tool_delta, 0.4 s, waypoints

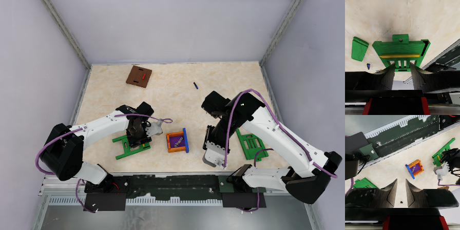R 118 641 218, -34 88 -32, -90 -21 38, 23. L -210 809 299, 1 100 1, 32 1 -95, 44. Camera 862, -2 88 48, 100 3 0

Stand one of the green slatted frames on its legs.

R486513484483503509506 L514499472500499517488
